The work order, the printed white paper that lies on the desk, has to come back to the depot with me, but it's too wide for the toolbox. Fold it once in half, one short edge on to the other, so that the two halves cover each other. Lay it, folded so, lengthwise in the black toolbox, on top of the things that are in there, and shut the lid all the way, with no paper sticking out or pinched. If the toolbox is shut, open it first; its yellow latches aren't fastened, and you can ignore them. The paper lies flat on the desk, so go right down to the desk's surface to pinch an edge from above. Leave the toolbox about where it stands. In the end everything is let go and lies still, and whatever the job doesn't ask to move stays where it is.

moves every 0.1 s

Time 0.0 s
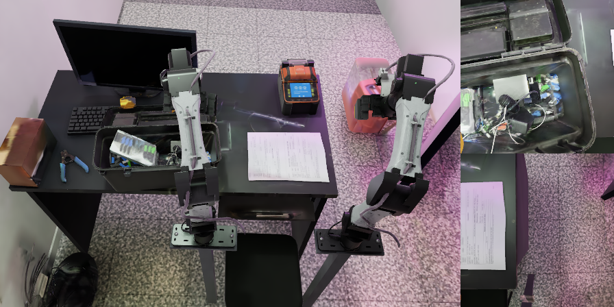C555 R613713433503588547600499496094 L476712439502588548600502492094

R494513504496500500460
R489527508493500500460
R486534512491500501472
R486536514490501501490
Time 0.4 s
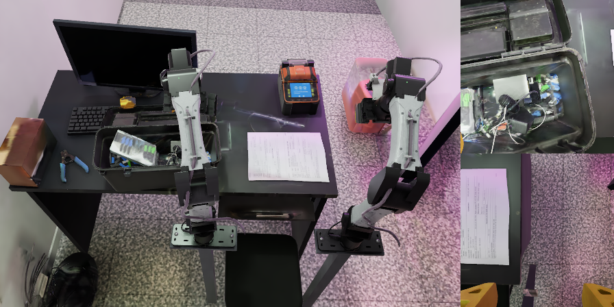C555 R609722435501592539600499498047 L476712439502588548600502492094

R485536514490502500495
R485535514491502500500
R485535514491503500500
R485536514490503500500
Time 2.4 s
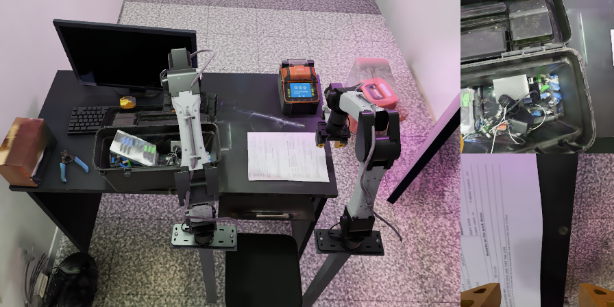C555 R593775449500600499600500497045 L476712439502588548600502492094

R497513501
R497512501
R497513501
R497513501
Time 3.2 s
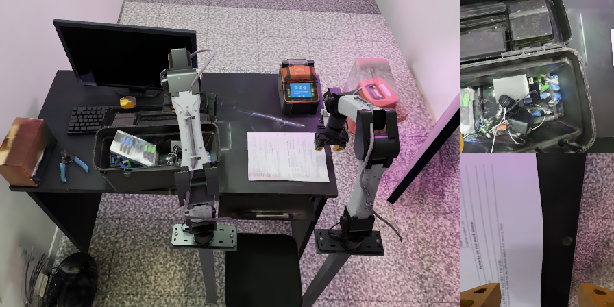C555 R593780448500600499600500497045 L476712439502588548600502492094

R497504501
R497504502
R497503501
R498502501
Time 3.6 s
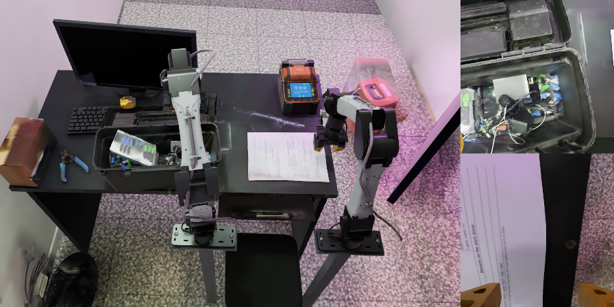C555 R592781449500600498600500497045 L476712439502588548600502492094

hold
hold
hold
R500503500
R500506500
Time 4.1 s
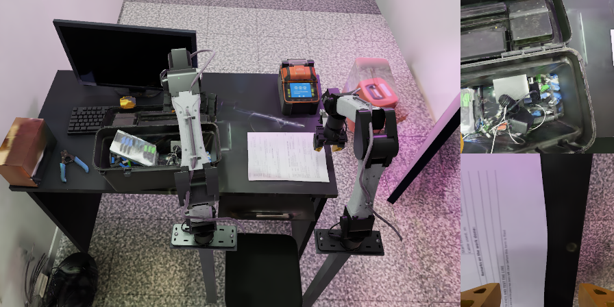C555 R592781449500600499600500497045 L476712439502588548600502492094

R501506499
R501507498
R501508499
R502507499
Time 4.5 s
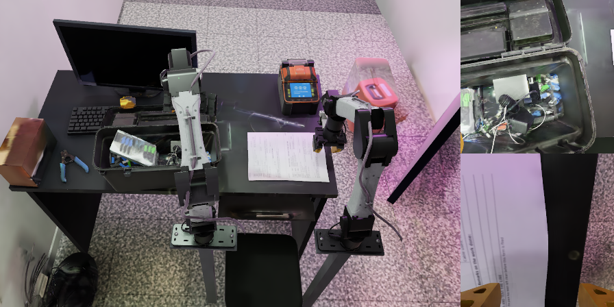C555 R592784449500600499600500497045 L476712439502588548600502492094

R502507498
R502507498
R502507499
R502507498
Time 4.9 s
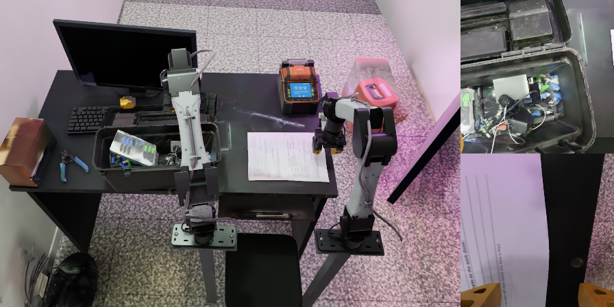C555 R592786449500600499600500497045 L476712439502588548600502492094

R502508498
R502506498
R502507499
R502507499
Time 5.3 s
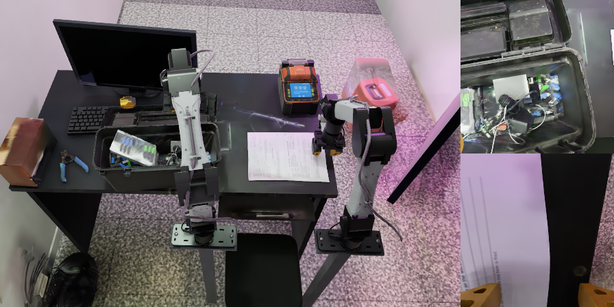C555 R592788449500600499600500497045 L476712439502588548600502492094

R502506499
R503506498
R502507499
R502507499
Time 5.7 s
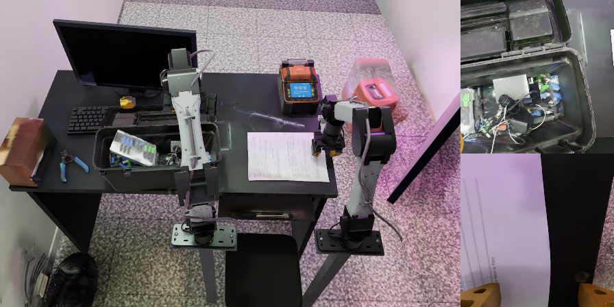C555 R592789449500600499600500497045 L476712439502588548600502492094

R500500500
hold
R500499500
R500498500
hold
R500498500500500500460
R500498500500500500460
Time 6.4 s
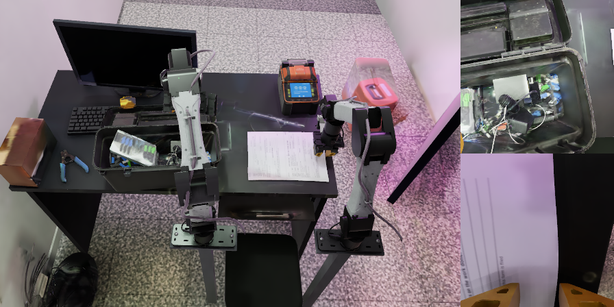C555 R591789449499600499600501497022 L476712439502588548600502492094

R505499500500501498479
R504500500500501499492
R503500500500500499493
R502500500500500499493
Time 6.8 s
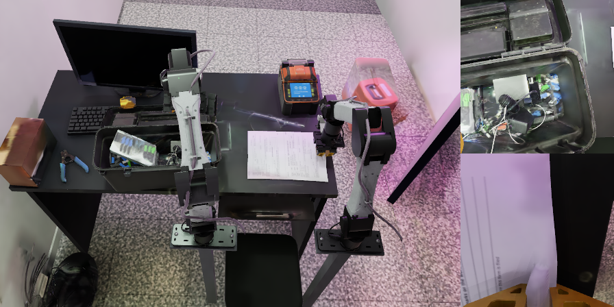C555 R591789449500600500600500497009 L476712439502588548600502492094

hold
R501501500
R500503500
R500504500
R500500500
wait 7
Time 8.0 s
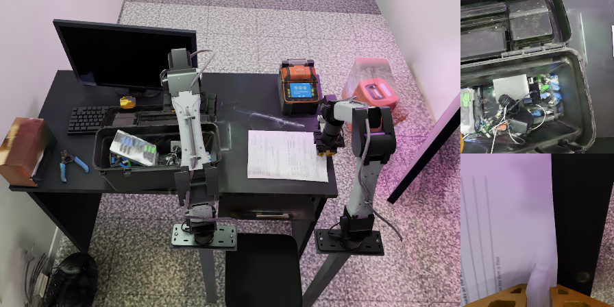C555 R592789449501600499600499497009 L476712439502588548600501492094

R497481500
R494462501
R486446507
R479435517509501501493
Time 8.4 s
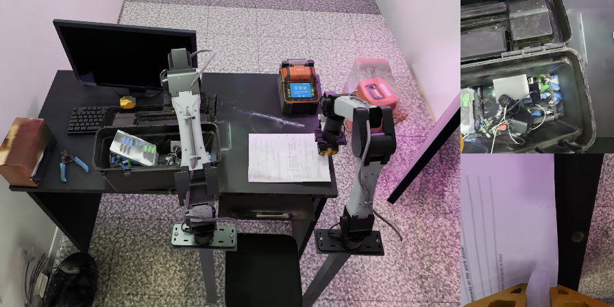C555 R591781446502600491600498498009 L476712439502588548600501492094

R468434517510501501493
R463438515509501501493
R456447513508502501493
R452453512508502501493
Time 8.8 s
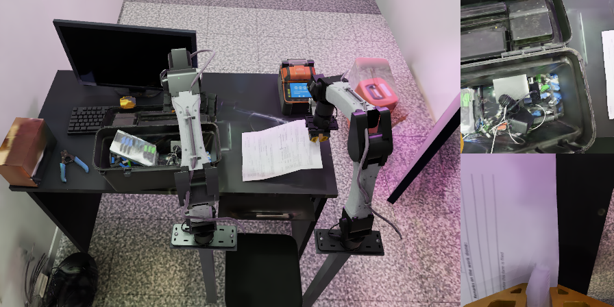C555 R579764449502600495600498500009 L476712439502588548600501492094

R452464511506503501493
R454475509504504501493
R462486507502504501493
R461491506502504501493
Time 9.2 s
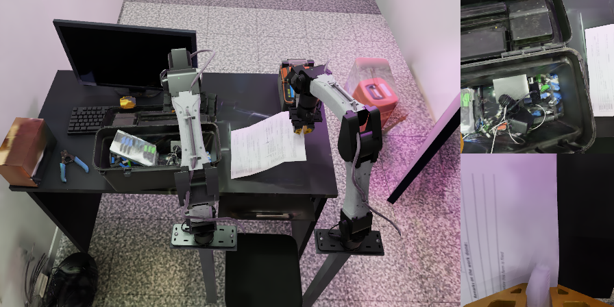C555 R566757451502600498600498500009 L476712439502588548600501492094

R458492506503503501493
R460494505503503501493
R460499504502503501493
R459503505502503501493
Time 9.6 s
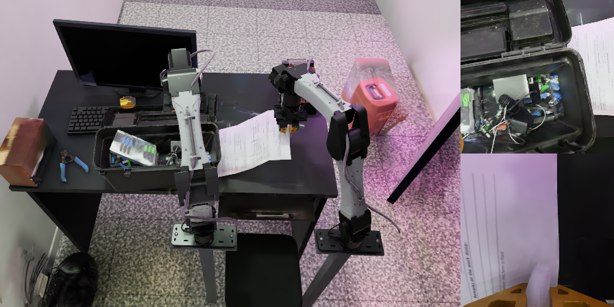C555 R554757452502600498600498500009 L476712439502588548600501492094

R462504505502503501493
R462509503502503501493
R462513503502503501493
R465513503
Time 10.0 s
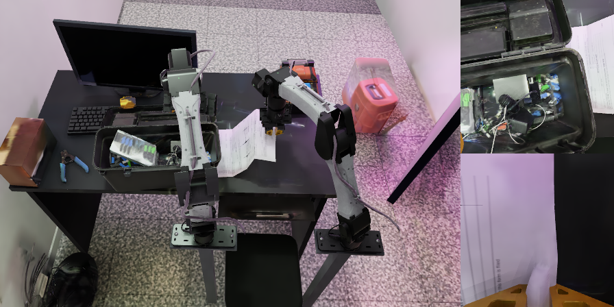C555 R541762453503600498600497498009 L476712439502588548600501492094

R465519503
R466523505502501502493
R469523503
R472527502
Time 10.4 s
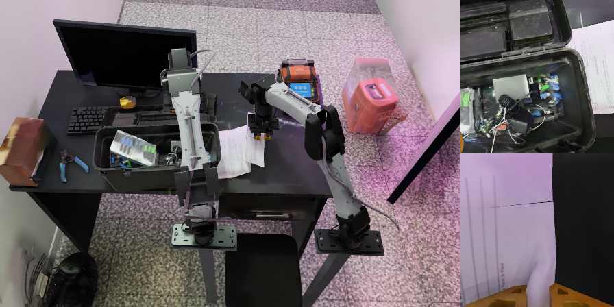C555 R533771454504600498600496498009 L476712439502588548600501492094

R475526502
R478524502502501502493
R484519500
R489518498
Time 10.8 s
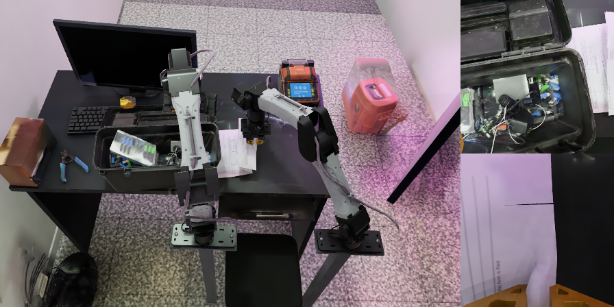C555 R527778455502600500600498498009 L476712439502588548600501492094

R493518497
R494519496
R495518496
R495516495
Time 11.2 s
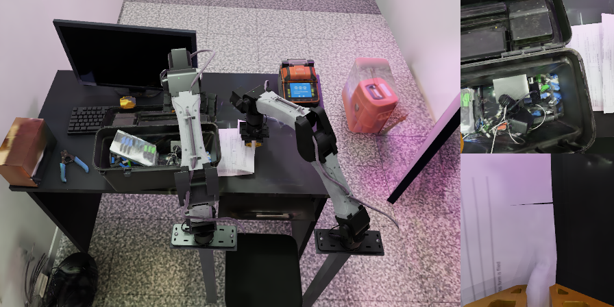C555 R526782455502600500600498498009 L476712439502588548600501492094

R496515496
R495514496
R495514496
R495513495
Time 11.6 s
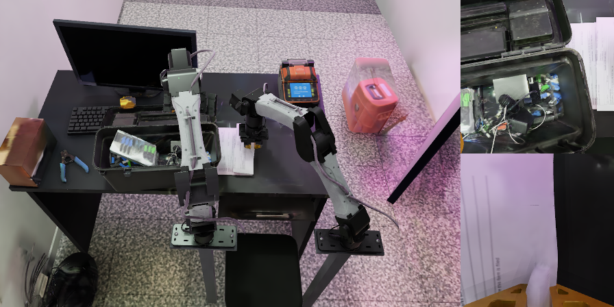C555 R526785455502600500600498498009 L476712439502588548600501492094

R496510495
R496507495
R496505496
R496505496
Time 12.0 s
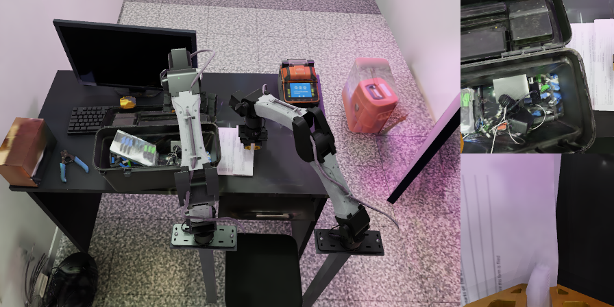C555 R525786455502600500600498497009 L476712439502588548600501492094

R497505496
R498503497
R499501499
hold
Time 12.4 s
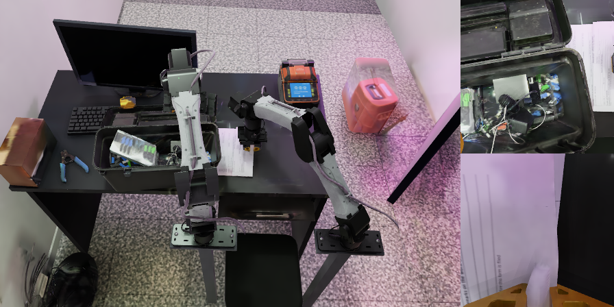C555 R525787454502600500600498497009 L476712439502588548600501492094

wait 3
R504478499
R509457499
R519441501
R524428509506500505493
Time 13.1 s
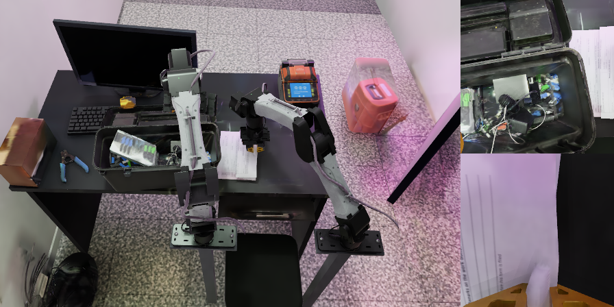C555 R529782450507600494600493498009 L476712439502588548600501492094

R537426510507500506493
R549430512507500506493
R554448507505500505493
R553465502503498503493
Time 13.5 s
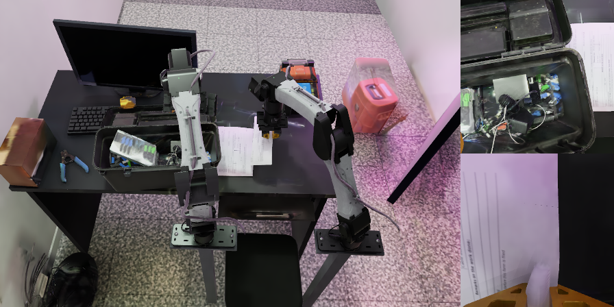C555 R543765452503600498600497495009 L476712439502588548600501492094

R548474498502497502493
R547480499503497502493
R547482500504497502493
R547484501504497502493
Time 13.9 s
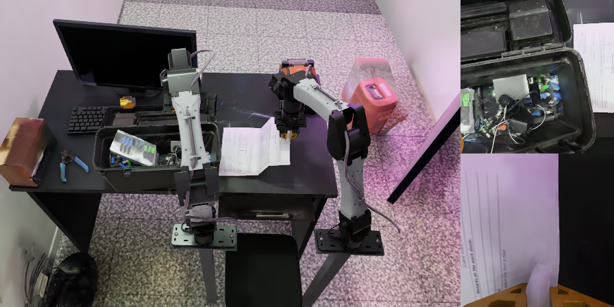C555 R557764451504600495600496495009 L476712439502588548600501492094

R547490501504497502493
R546496501505497502493
R545498499504497502493
R543503498504497502493
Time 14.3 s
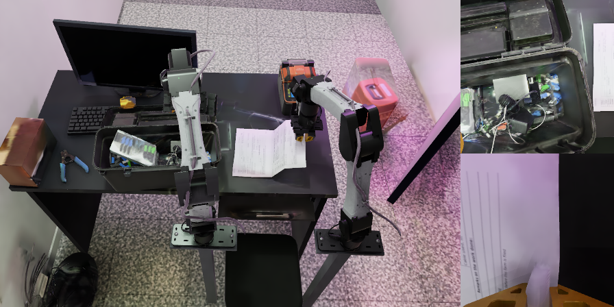C555 R571768450503600496600497495009 L476712439502588548600501492094

R540508499504497502493
R538510499504497501493
R533515499503497501493
R528516500504497501493
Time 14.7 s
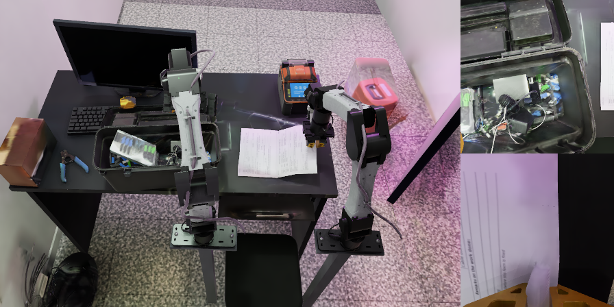C555 R580775449502600496600498495009 L476712439502588548600501492094

R524515499503497501493
R520510499503498500493
R515508501503498500493
R512507501503498500493
